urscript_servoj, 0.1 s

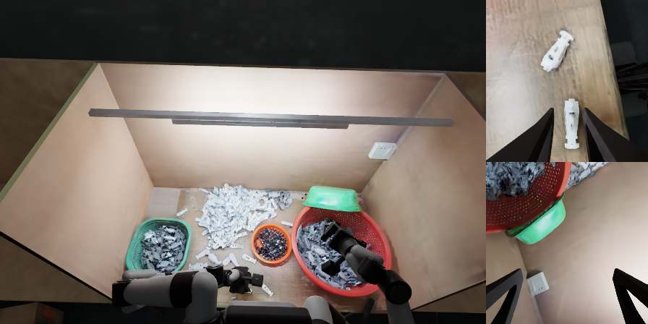R joints 49 67 125 -142 25 -41 -84, 277 -264 418, 77 1 -64, 33 85 41, 89. L joints -31 67 -81 -141 -5 36 -32, 193 19 53, -10 -50 -86, -98 20 0, 29. Camera -91 66 1234, 63 -1 -77, 1 -100 2
servoj([0.8499, 1.1691, 2.1893, -2.4845, 0.4367, -0.7201, -1.4656]) # right
rq_move(3) # right
servoj([-0.5390, 1.1653, -1.4141, -2.4662, -0.0810, 0.6279, -0.5668]) # left
rq_move(174) # left

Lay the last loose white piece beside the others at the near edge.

servoj([-0.5405, 1.1639, -1.4148, -2.4675, -0.0756, 0.6443, -0.5690]) # left
rq_move(170) # left
